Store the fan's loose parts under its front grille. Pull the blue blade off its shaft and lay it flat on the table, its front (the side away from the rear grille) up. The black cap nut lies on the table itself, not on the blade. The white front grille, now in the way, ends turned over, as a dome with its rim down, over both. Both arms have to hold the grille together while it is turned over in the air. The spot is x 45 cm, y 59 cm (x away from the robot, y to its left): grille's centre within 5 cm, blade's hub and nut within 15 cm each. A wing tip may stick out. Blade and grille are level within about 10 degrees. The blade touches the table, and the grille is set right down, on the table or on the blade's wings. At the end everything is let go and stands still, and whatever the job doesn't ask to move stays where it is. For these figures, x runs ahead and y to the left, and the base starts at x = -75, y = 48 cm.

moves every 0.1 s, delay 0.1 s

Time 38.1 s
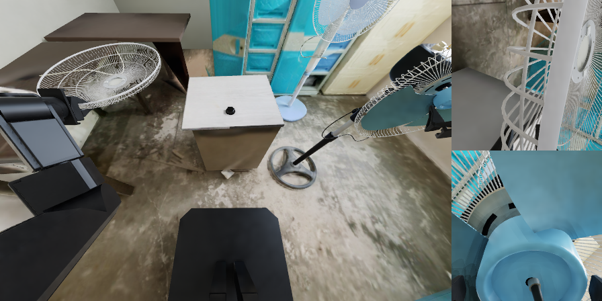C561 R675563329508481598571432481083e640555213 L378580343500561579500421561015e406589252

R499496501500500500460
R498499500500499500460
R499498500500500500460
R499499500500500500460
R499498500500500500460
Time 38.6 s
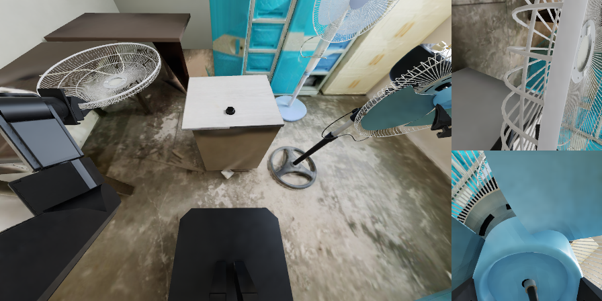C561 R675563329509481598571432481064e640553213 L378580343500561579500421561015e406589252

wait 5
R500499500499499500490
R500499500498498500490
R501498499496495500490
R502499498494494500490
R502499496492493499490
R502499494492493500490
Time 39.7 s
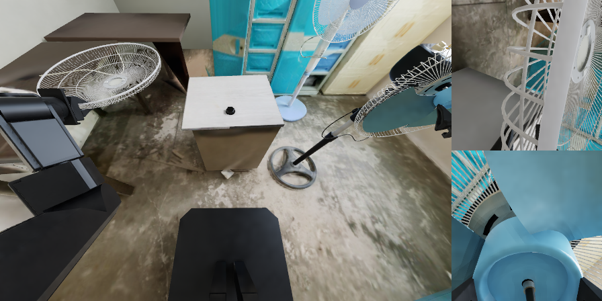C561 R675562328499490600572431494064e642548212 L378580343500561579500421561015e406589252

R503500490493494500490
R503502486496496500490
R503502481
R503502477
R502501472
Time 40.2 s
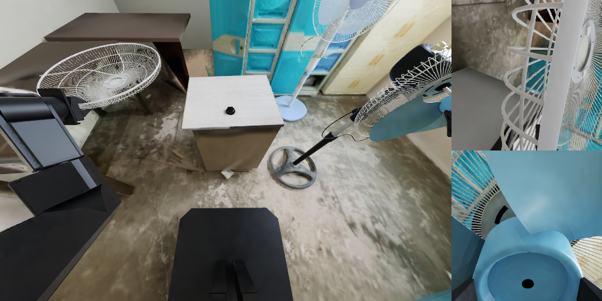C561 R676562322494496600571430501064e643542207 L378580343500561579500421561015e406589252

R502500468
R498501466500501502490
R495500468
R481497474500502504490
R470497478499504506490
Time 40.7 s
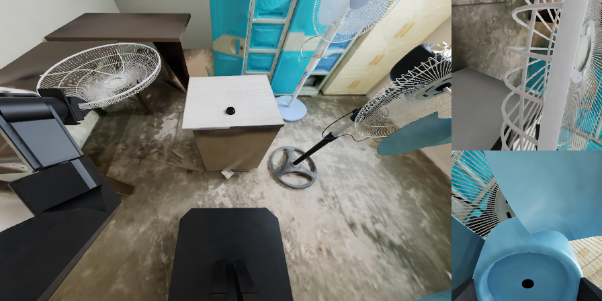C561 R674565306500500600574433500064e637545192 L378580343500561579500421561015e406589252

R450496483499503509490
R439496488498505511490
R430493492499505511490
R426492493499504511490
R426494494498503511490
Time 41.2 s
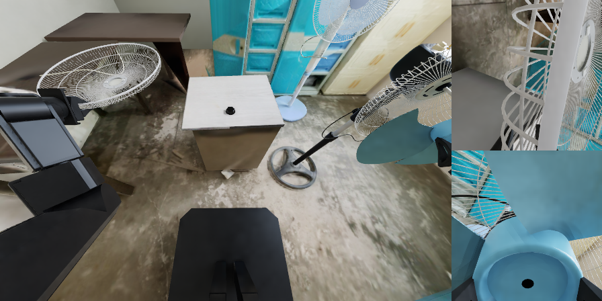C561 R652568300514510598585447493064e628554179 L378580343500561579500421561015e406589252

R425497495498503511490
R425498498498502511490
R425496502498500510490
R426495506499499507490
R427496508499498506490
